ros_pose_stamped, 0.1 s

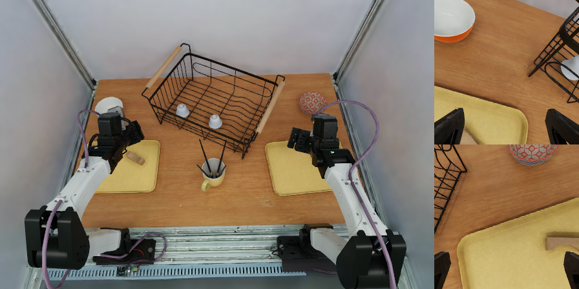R 324 -316 171, 69 -7 -72, -22 -97 -12, 92. L 380 297 165, 77 5 -64, 23 -95 21, 67. Camera -130 -22 951, 49 1 -87, -2 -100 -2
right_pose: {position: {x: 0.3242, y: -0.3161, z: 0.1710}, orientation: {x: -0.918, y: 0.127, z: -0.374, w: 0.013}}
right_gripper: {position: 0.0924}
left_pose: {position: {x: 0.3800, y: 0.2970, z: 0.1648}, orientation: {x: 0.893, y: 0.148, z: 0.422, w: 0.045}}
left_gripper: {position: 0.0674}

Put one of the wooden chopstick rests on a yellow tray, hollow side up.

right_pose: {position: {x: 0.3135, y: -0.3383, z: 0.1609}, orientation: {x: -0.900, y: 0.116, z: -0.421, w: -0.004}}
left_pose: {position: {x: 0.3625, y: 0.3011, z: 0.1520}, orientation: {x: 0.904, y: 0.252, z: 0.344, w: 0.023}}
left_gripper: {position: 0.0565}
